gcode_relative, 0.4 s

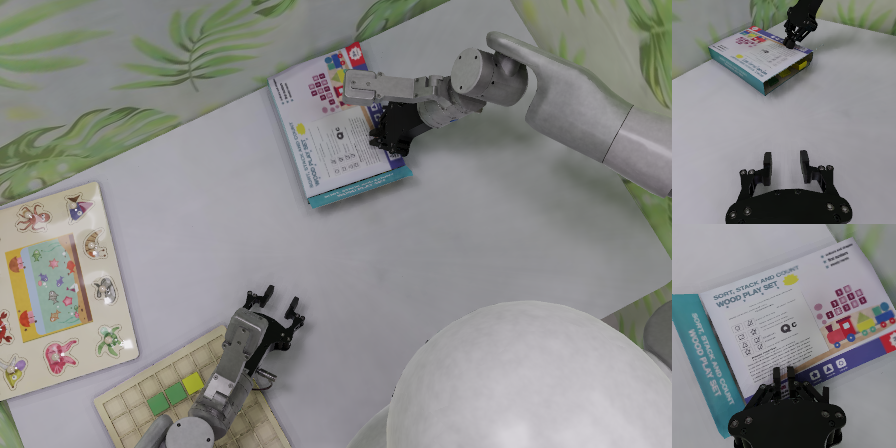R 472 -155 51, 25 45 -86, 89 -45 2, 8. L 305 94 51, 56 -71 -43, -78 -62 1, 33. Camera 120 92 1124, 23 -11 -97, -44 -90 0

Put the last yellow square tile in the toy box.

T1 G91 G1 X0.0 Y0.0 Z0.0 A0.0 B0.0 C0.0 S9.8
T2 G91 G1 X-26.0 Y84.1 Z-2.9 A0.5 B0.4 C-16.9 S35.2
